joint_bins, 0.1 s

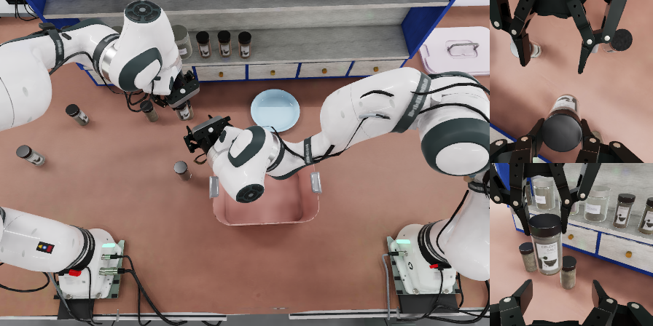R joints 36 37 39 -105 -116 129 122, 365 168 188, 77 44 -46, 50 -87 0, 72. L joints -15 -4 -22 -130 1 128 106, 414 225 235, 2 1 -100, -60 80 -1, 45. Camera -88 27 1045, 35 0 -94, -1 -100 -1

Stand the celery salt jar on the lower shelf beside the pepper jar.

128 128 128 128 128 128 128 206 128 128 128 128 127 129 134 12
